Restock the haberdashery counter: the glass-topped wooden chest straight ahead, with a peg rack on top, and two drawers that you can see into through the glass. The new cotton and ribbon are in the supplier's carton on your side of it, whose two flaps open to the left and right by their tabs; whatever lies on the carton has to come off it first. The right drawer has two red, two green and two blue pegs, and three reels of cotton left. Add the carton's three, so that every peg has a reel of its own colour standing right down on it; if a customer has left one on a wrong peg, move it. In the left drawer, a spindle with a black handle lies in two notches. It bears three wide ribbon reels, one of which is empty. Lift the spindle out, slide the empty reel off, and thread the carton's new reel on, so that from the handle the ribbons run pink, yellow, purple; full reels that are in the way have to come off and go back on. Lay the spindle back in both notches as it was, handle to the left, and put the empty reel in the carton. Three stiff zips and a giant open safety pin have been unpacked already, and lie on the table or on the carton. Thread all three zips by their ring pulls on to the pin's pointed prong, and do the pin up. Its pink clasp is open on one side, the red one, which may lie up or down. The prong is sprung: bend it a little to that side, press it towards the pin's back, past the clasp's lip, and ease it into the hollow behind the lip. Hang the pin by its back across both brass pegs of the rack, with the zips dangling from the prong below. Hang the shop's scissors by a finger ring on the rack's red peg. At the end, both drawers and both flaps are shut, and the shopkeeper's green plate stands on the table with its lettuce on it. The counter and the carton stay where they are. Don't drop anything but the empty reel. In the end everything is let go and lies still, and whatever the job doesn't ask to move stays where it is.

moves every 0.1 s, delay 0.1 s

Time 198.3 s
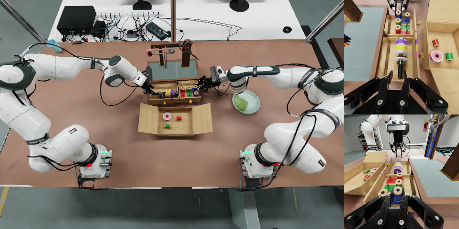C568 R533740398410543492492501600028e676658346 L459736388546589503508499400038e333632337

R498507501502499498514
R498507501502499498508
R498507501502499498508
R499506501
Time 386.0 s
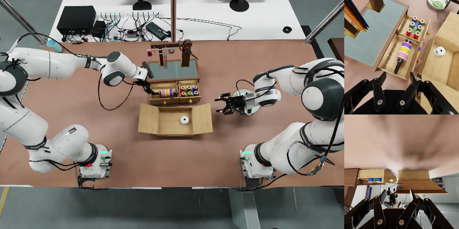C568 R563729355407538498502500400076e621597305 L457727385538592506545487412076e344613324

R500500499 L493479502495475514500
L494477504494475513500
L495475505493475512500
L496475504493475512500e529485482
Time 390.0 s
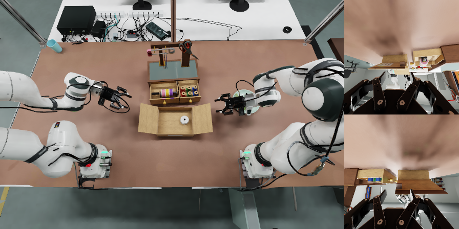C568 R563730355407538498502500400076e621597304 L426722356584552487515501599076e328604291

L503516499501486486500
L517514499501491488500e459539525
L529512502501494490500e467541535
R494503500 L539511503501498493500
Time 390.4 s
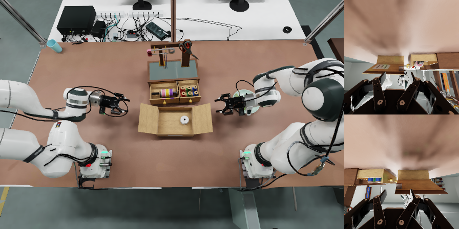C568 R563730355407538498502500400076e621597304 L424730354590543501499500600076e317612294

R488505500 L546510503501500495500
R482509499 L547506506501501496500
R480512499 L543503509501500496500
R482515499 L538501510500500495500
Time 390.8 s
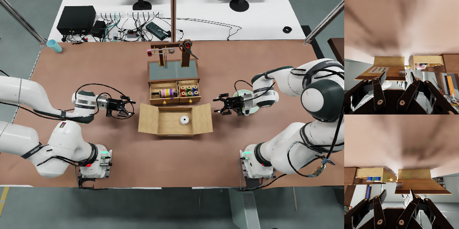C568 R558729355407536499501500400076e620597304 L435735352591542501499500600076e313621306

R489515500 L528499510500499495500
R490514502 L524498510500499495500
R491513504 L521499509501499496500e495524522
R490512505 L521499508501500496500e497522521
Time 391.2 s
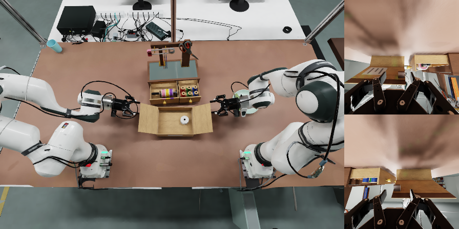C568 R555731353407537499501500400076e617598305 L440736353591541501498500600076e311627312

R490512505 L521500507501500496500
R490512505 L521500506500500497500
R492511505 L518499506500500497500
R492511505 L518499506500500497500
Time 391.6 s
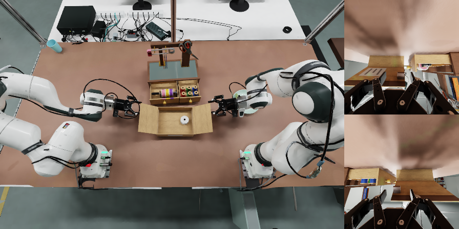C568 R552732353407537499501500400076e614598306 L443737353591541502498500600076e311629315

R492510505 L518499506500500496500
R494509504 L516499506500500496500
R495508504 L515499506500500496500e499516515
R497508504 L513499506500500497500
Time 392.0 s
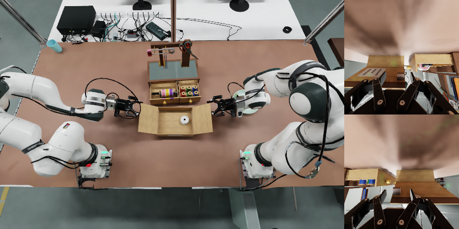C568 R550733354407537499501500400076e613599306 L444737353591541502498500600076e311632317

R498507504 L512498506
R499507504 L511498505
R499507504 L510498505
R498506504 L509498504
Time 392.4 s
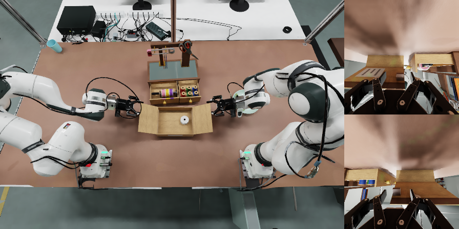C568 R550734354407538499501500400076e612599307 L445737354592540502498500600076e312632319

R498505503 L507499503
R499503501 L504499502
hold
hold
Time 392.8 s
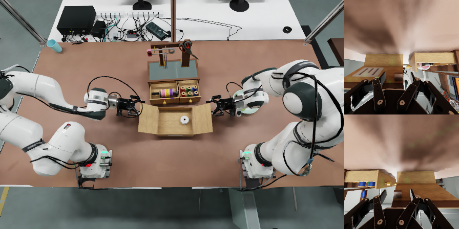C568 R550736355408538497503500400076e609601308 L448737355592538502498500600076e312634321

R500497500
R500496500
R500497500
R500497500
R500497500
R500497500
R500497500
R500497500
R501497500
R501497500
R501497499
R501497499
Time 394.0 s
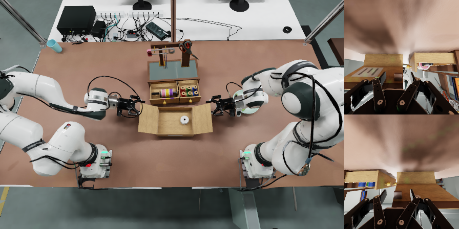C568 R550736355408538498502500400076e609601309 L448737355592538502498500600076e311635321

R501498499
R502499499
R502500498 L500499498
R502501499 L500499498
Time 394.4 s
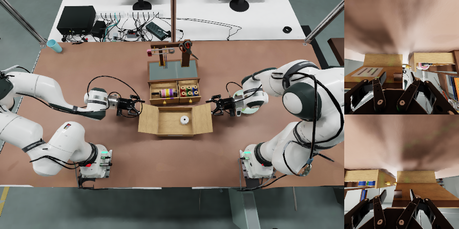C568 R549735355407538498502500400076e609600308 L447737355592538502498500600076e311635321

R502501499 L500500498
L499500498
L499501498
L499501498
L499501498
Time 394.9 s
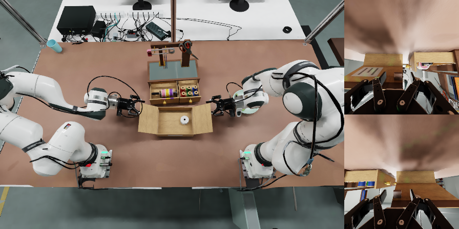C568 R550735354407538498502499400076e609600308 L448736355592538502498500600076e311635321

hold
hold
hold
hold
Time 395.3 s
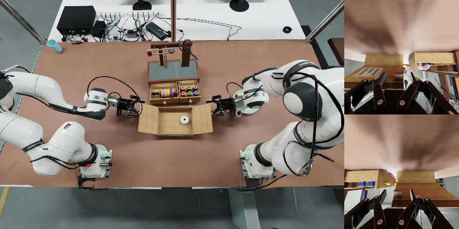C568 R550735355407538498502500400076e610600308 L447737355592539502498500600076e311635320

hold
hold
R500500500500500500460 L501499501500500500460
R500500500500500500460 L500500501500500500460
R500501500500500500460 L500500501500500500460
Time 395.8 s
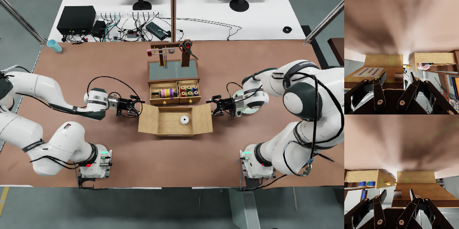C568 R550735355407538498502500400068e610600308 L447737355592539502498499600067e311634320

R500501500500500500460 L500500501500500500460
R500501500500500500460 L500501501500500500460
R500501500500500500464 L500501501500500500465
R500502500500500500475 L500501501500500500476
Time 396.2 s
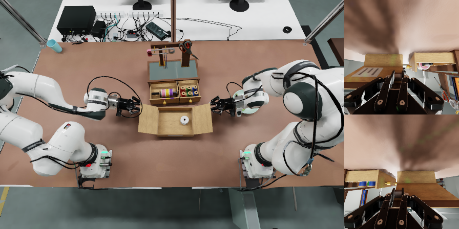C568 R550735355407538498502500400025e610600308 L447737355592539502498499600025e311634320

R500502500500500500476 L500501502500500500476
R500502500500500500476 L500501502500500500476
hold
R499500500500500498490 L500499502500500501490
R499498500500500496490 L500497502500500503490
R498495500500500492490 L501494502500500508490e516476497
R497491500500500488490 L502491502500500512490e525465494
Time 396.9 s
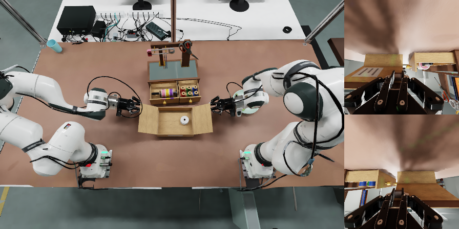C568 R550735355408539498502500400025e611600307 L447736355592539502498499600025e312633320

R494485500500500483490 L505486501500500518490
R491479499499500479490 L507483501500500522490
R488475498499500476490 L510482501500500525490
R485472497499500475490 L512483501500500528490
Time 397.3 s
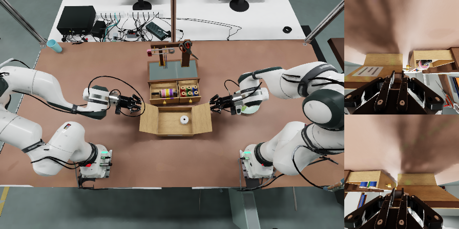C568 R549734356416555499501500400025e619596299 L449732355585552502498499600025e320623317

R482473497499500476490 L512486501500500529490e603416443
R480475498499500476490 L512489502500500531490
R474476500499500477490 L514490503500500531490
R469476501500501477490 L515491505501500530490
